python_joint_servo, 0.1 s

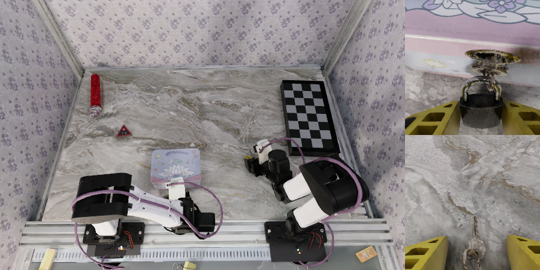R joints 19 88 5 51 -3 -2, 284 -196 10, 78 33 -54, 39 -92 1, 48. L joints -90 98 43 -46 -44 -104, 122 98 19, 70 16 -70, 20 -98 -2, 31. Camera -175 0 952, 51 1 -86, 0 -100 -1
right.servo_j([0.335, 1.533, 0.085, 0.883, -0.054, -0.035])
right.gripper.move(0.048)
left.servo_j([-1.576, 1.708, 0.754, -0.809, -0.771, -1.807])
left.gripper.move(0.031)

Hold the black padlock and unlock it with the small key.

right.servo_j([0.335, 1.545, 0.083, 0.881, -0.057, -0.030])
right.gripper.move(0.042)
left.gripper.move(0.000)
